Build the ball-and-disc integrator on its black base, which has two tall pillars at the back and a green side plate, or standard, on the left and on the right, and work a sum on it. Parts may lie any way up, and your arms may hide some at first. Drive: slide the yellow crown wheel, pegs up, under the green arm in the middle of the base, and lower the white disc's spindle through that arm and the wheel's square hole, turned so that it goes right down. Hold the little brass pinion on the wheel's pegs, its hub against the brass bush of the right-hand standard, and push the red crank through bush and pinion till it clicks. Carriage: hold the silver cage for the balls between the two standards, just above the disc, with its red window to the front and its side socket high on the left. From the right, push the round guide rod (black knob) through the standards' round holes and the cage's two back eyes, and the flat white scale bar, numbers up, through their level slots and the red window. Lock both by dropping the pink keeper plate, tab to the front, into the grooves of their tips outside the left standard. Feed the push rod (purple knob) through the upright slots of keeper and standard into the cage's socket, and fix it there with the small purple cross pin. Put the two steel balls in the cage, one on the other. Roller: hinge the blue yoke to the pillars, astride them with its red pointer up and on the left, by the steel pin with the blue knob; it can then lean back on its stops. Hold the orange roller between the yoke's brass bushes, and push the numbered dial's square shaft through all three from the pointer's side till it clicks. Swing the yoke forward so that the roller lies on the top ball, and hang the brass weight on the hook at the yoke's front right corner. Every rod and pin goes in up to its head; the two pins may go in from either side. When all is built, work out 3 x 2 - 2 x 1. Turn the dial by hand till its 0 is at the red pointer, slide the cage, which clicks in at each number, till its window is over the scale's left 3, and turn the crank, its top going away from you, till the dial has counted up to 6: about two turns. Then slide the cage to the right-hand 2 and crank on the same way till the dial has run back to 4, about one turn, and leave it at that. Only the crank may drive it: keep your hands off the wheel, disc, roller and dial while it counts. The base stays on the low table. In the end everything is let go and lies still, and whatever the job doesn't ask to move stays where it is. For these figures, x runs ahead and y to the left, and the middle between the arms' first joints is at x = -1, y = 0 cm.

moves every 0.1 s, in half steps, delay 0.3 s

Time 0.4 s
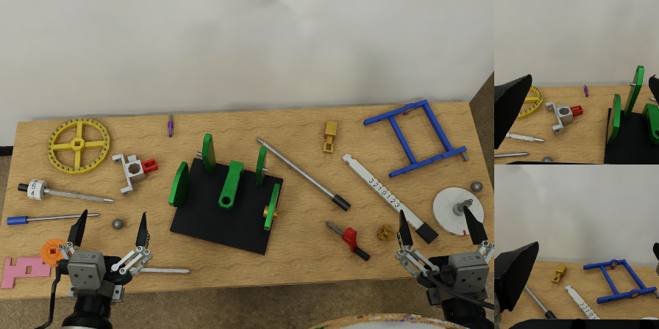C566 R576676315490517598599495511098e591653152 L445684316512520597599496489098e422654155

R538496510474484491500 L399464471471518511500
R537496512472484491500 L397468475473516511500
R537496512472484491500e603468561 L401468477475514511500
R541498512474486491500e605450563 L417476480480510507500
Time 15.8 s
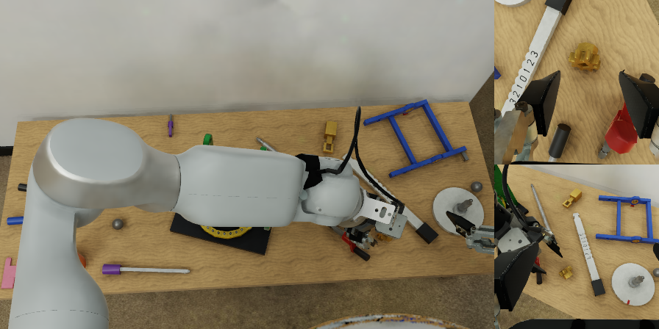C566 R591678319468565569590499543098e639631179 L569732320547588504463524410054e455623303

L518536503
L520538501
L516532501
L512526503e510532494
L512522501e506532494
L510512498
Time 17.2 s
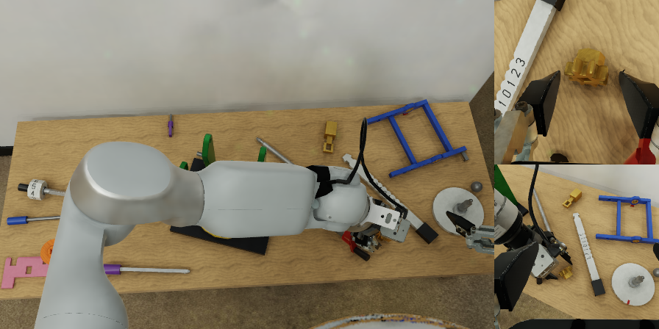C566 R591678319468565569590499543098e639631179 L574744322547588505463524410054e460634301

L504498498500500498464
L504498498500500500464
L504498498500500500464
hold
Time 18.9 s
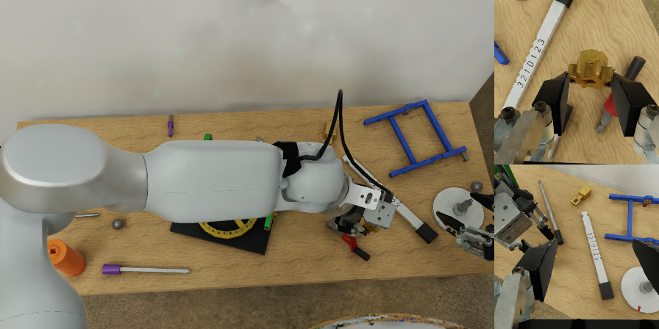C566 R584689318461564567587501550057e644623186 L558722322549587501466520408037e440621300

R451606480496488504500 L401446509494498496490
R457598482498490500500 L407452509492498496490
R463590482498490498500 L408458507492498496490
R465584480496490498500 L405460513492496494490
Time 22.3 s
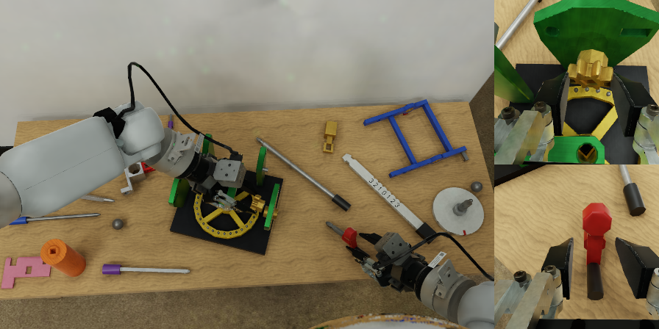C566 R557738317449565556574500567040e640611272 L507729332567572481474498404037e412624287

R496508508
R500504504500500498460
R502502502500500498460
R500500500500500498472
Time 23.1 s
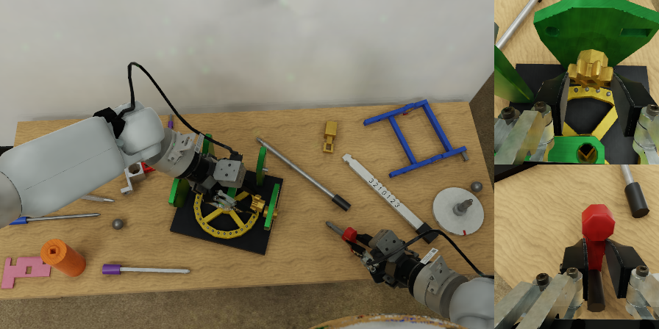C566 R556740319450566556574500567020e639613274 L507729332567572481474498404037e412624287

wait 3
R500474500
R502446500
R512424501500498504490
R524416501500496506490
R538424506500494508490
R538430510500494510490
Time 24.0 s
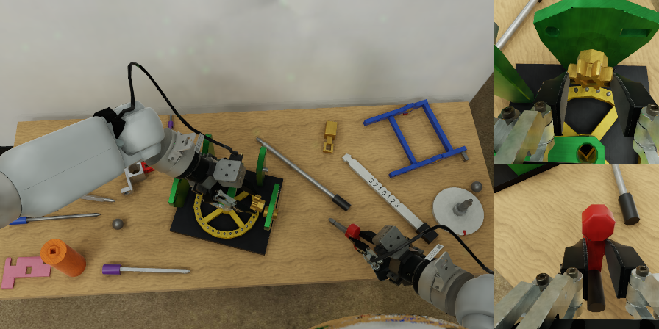C566 R557734319450566556574500567020e642609268 L507729332567572481474498404037e412624287

R543434514500494510490
R543432516501492514490
R545430522501490518490
R551424531501492520490
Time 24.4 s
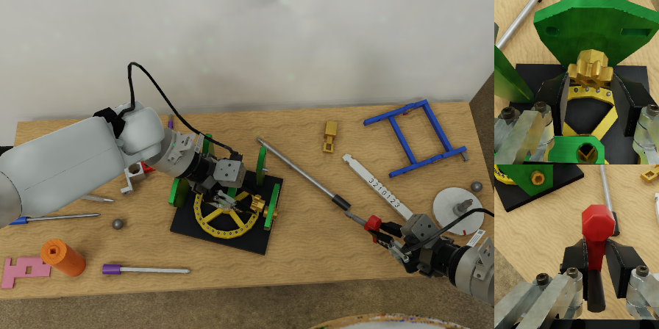C566 R563719319443564551570506571020e651604244 L507729332567572481474498404037e412624287

R534442534501488518490
R515474521497486520490
R499498514495482520490
R494512510495480520490
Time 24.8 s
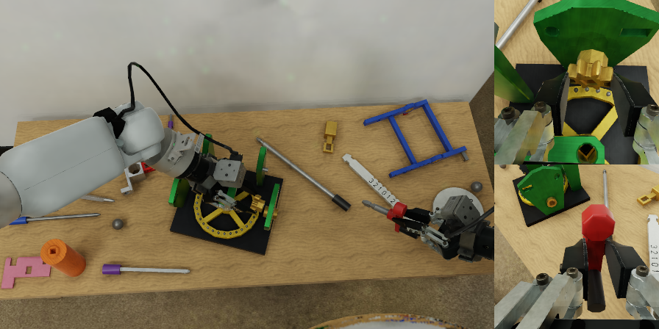C566 R571704322428554544560517578019e654614221 L507729332567572481474498404037e412624287

R472550501493478518490
R448580495491478522490
R428594492491480520490
R428600498493484516490
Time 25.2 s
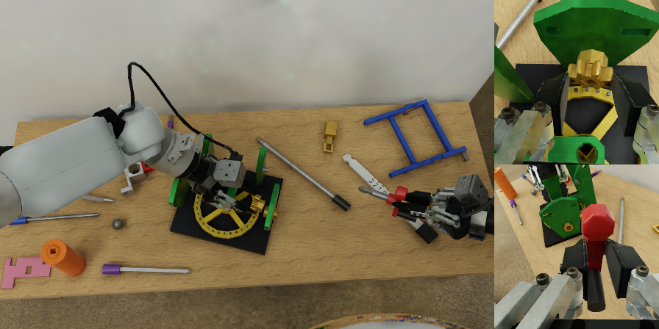C566 R567702326416542534547526584019e651602245 L507729332567572481474498404037e412624287

R426596496495488514490e449610568
R428594498498490510490e452612546
R434580503500494508490
R440568505500494506490
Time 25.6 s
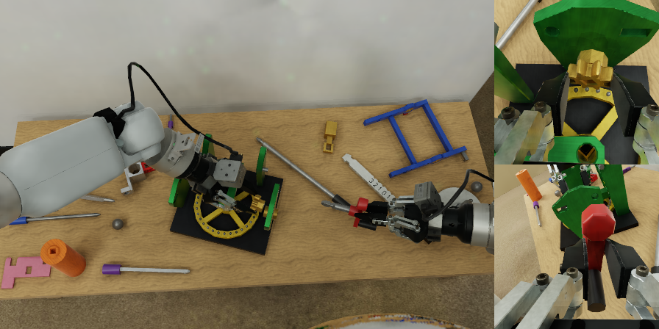C566 R550721326406530519530536588019e637616276 L507729332567572481474498404037e412624287

R460548506
R474532507
R486518507
R488510503e496516496
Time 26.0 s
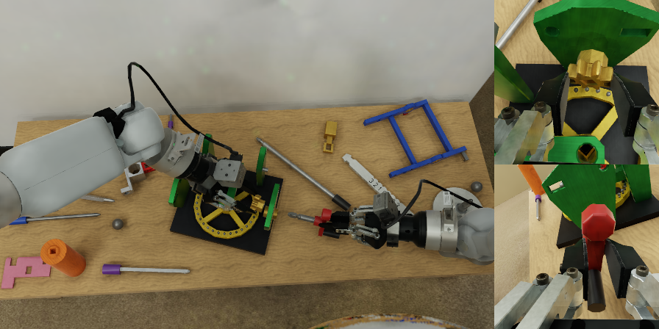C566 R537734326404525515524539589019e628631283 L507729332567572481474498404037e412624287

R496504502e502510494
R500500502
hold
hold
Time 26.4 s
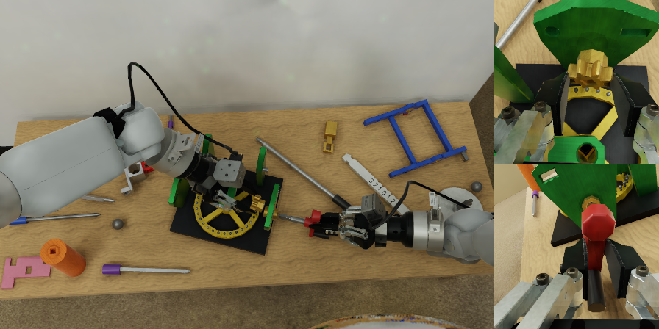C566 R535737327404525515524538589019e625635284 L507729332567572481474498404037e412624286

hold
L498480500506490490490
L496460502513478483490
L494486496507484488490
L504520490
L508526494
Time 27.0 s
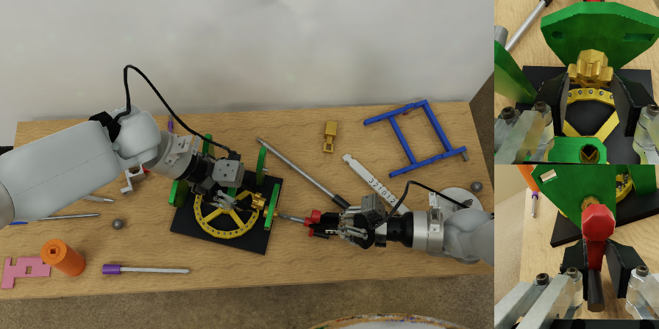C566 R535737327404525515524538589019e626635284 L506726334572568490482505402037e409624284

L502518502e511498511
L500508504e508492510
hold
L500498504
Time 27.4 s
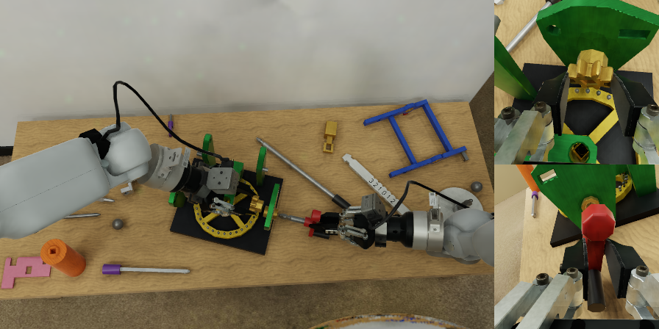C566 R535737327404525515524538589019e626635284 L507729332574567491484505401037e405625281

L500498504
L500498504
hold
hold
hold
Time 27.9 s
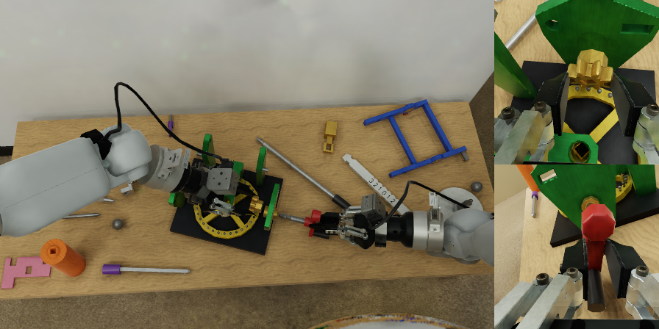C566 R535737327404525515524538589019e626635284 L507730332574567491484505401037e406624282

L502506500502498498490
R500500500500500502490 L502512500504498498490
R502500500 L500514496504498498490
L500514494
L498516494
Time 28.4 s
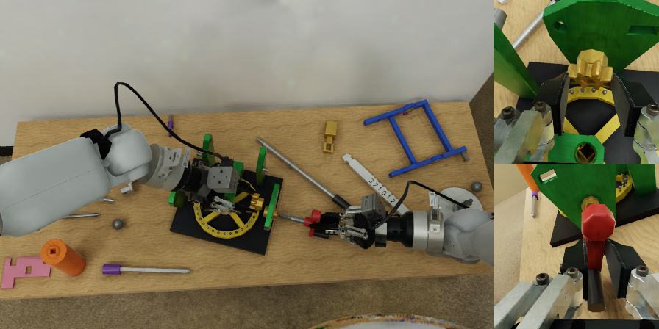C566 R535737327404525515524539589019e626635284 L507730334574567493485507401037e406625282

L498516496e508494508
L498516498e509492510
L498516498
L498514500
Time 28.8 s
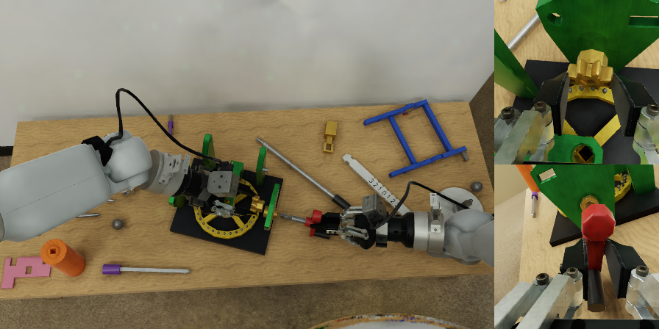C566 R535737327404525515524539589019e626636284 L507733333575566495486508401037e407626282

L500514500
L502518496
L502514496
L500508496e508492508
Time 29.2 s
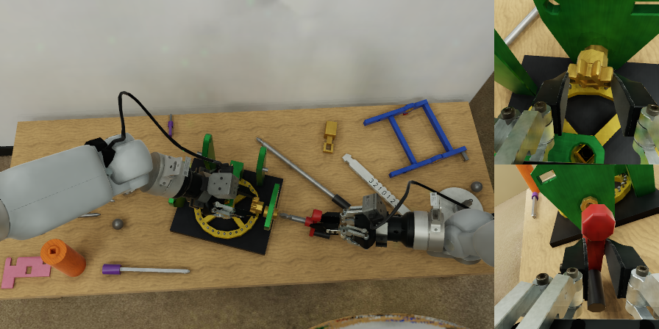C566 R535737327404525515524538589019e626636284 L507735333575566495485508401037e408626284

L500504498e506490506
hold
hold
hold
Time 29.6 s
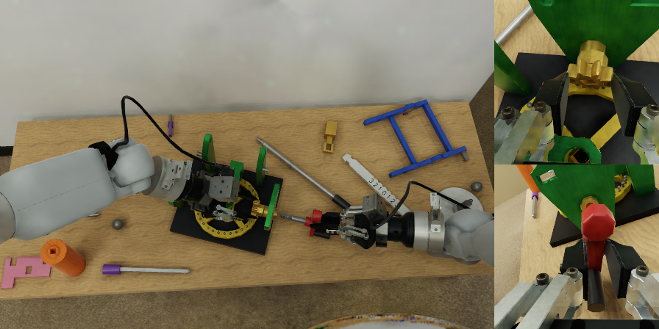C566 R535737327404525515524539589019e626636284 L508737332575566494485508401037e409626284

hold
R496500502 L502500500502498500490
R494498502500498502490 L504500500504496500490
R488498503 L504500496
R484502505
R480502505
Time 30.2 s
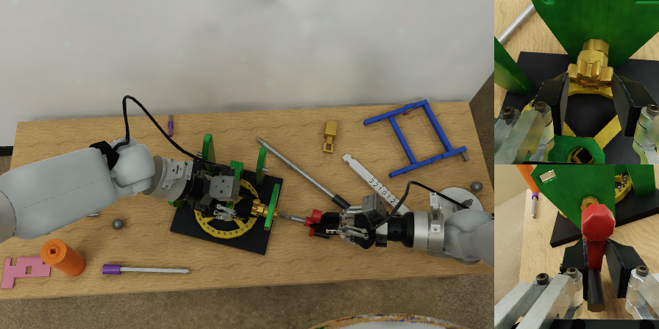C566 R535736327404524514523539589019e625636284 L508737333575566496487510401037e410626285

R480500505 Le506488508
R480498505 Le508486508
R480498503
R478498503
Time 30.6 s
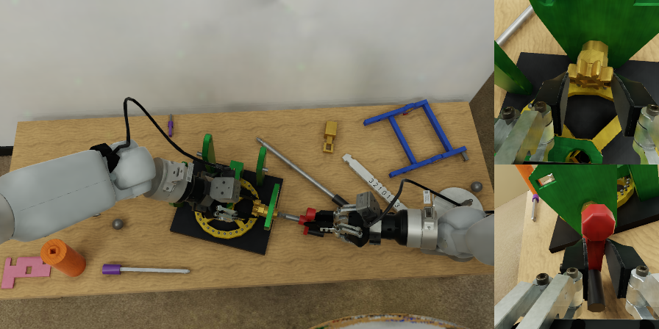C566 R531737328404524514523539589019e624637285 L508737333575566497487510401037e409625284

R482498503
R482498503
R482498505
R478498505
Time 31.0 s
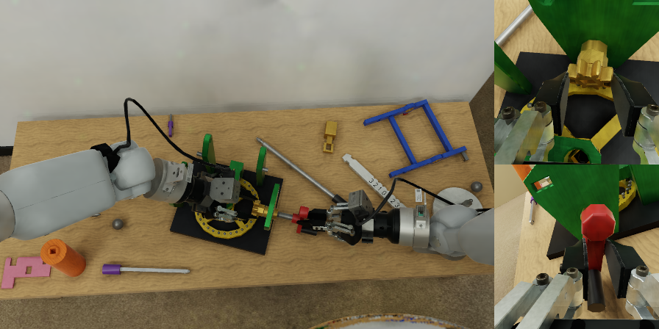C566 R528737329404524514523539589019e622637286 L508737333575566497487510401037e410624285

R480498505
R482498505
R482498503 Le506490506
R486496503 Le508490508
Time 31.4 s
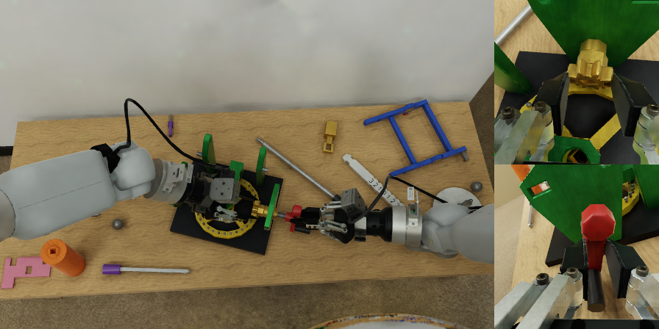C566 R525737330404524514523539589020e621637287 L508737333575567497487510401037e410624285

R486496503
R484496505
R484496505
R490496504
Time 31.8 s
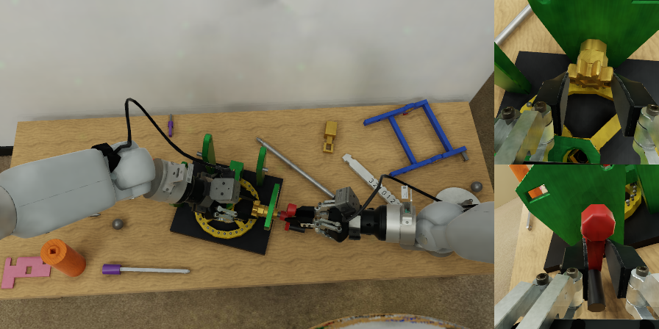C566 R522737330404524514523539589020e619638288 L508737333575567497487510401037e411623286

R492496502
R492496502
R492496502
R494496502
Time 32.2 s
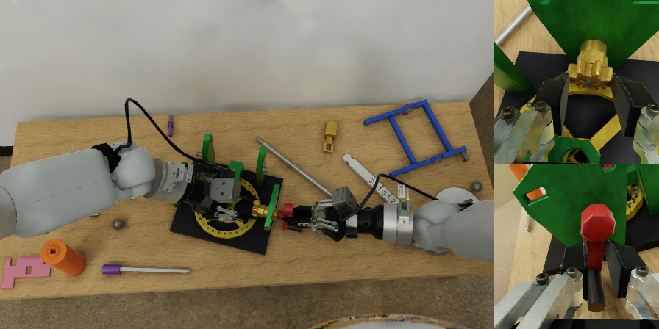C566 R521737330404524514523539589020e619638289 L508737333575566497487510401037e411623286

R494496502
R494496502
R494496502
R496498502500500500521 L500500500500500500518
R500500500500500500521 L500500498500500500518
R532492496500500500518 L480484499500500500515
R569486489500500500506 L458472498500500502505
R594470495500500490500 L450468504
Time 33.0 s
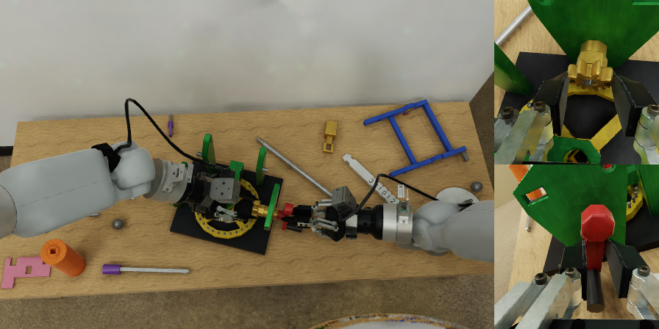C566 R521737331404524514523539589034e620636288 L508737333575566497487510401050e410622286

R594456495499500482500 L456474500
R596438505499500474496 L470486495
R600436503498500466500 L476494497
R608438507500500462500e568394423 L486500495
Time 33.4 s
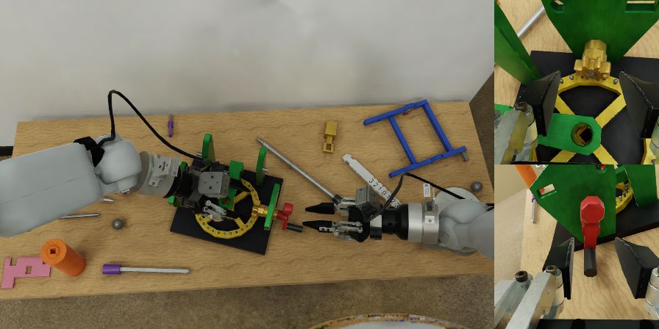C566 R534732329405528514524538589039e627630284 L503731333575566497487511401054e407618284

R610446503500498462500e560414415 L490504498
R614456508500500460500 L492506496
R616464512500500458500 L492506496
R620478510500500458500 L492506496
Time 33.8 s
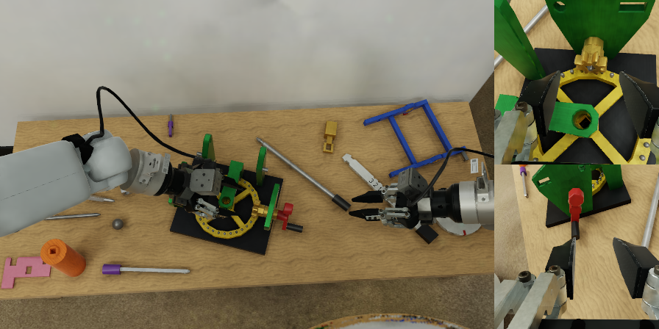C566 R557722330415552512532531589036e640609273 L500728333575566497487511401054e405616282

R622488510502500458500 L490508498
R622502508500500458500 L492506498
R622512508500500458500 L496504498
R620526508500500458500 L496504500
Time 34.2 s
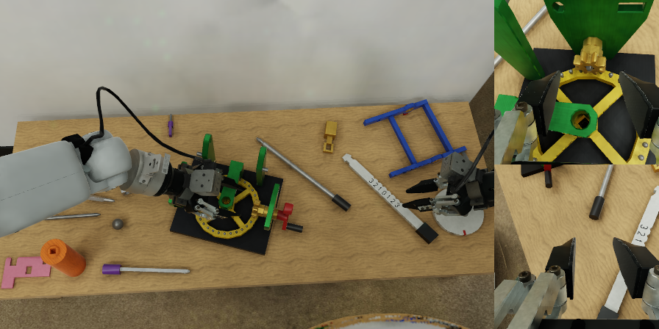C566 R585716332439578512541518590036e646597259 L500728333575566497487510401054e405616282

R616534508498500460500
R592540503498500468500
R574540504499500476500e495506514
R550534494499500484500e498510508
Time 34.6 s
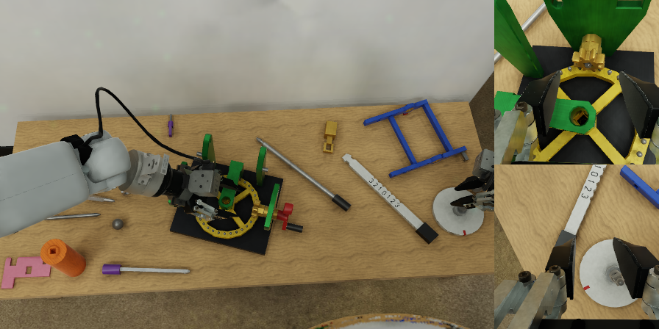C566 R609721334465593511543506590036e647593257 L499729333575566497487510401054e404616282

R532522498498502490500
R516510497
R510508494
R506506494
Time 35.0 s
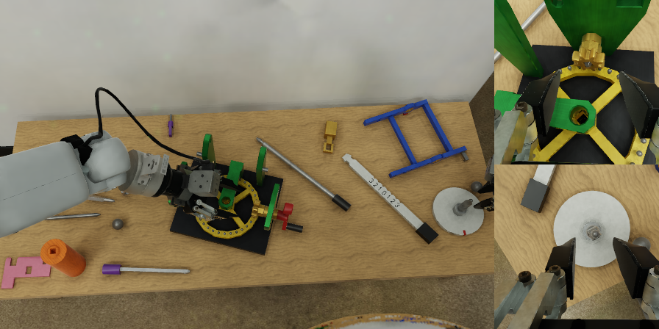C566 R619726335477597511543500590036e645593259 L499729333575566497487510401054e404616282

R506504494
R506504496
R506504496
R504502496
R502502496
hold
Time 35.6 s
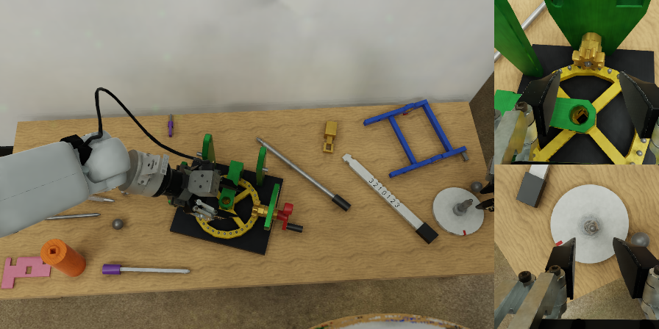C566 R620727335477597511544500590036e645592260 L499729333575566497487510401054e404617282

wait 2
R494522502
R490540504500498502500
R490540504
R496532506
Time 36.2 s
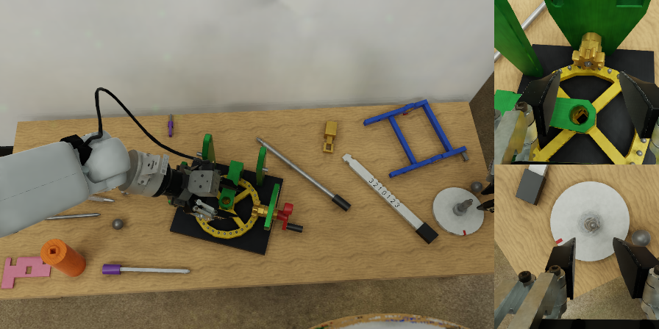C566 R620729335478597511544500590036e645593261 L499729333575566497487510401054e404617282

R494526506502498500500
R494520504
R496512504
R496508508
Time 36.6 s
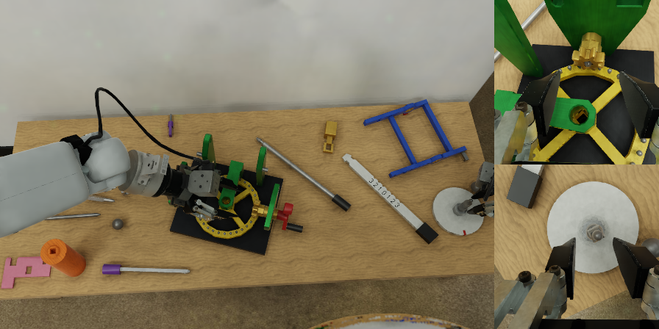C566 R618736335477597510543500590036e643596266 L499729333575566497487510401054e404617282

R496510508
R494514506
R494514504
R494512504
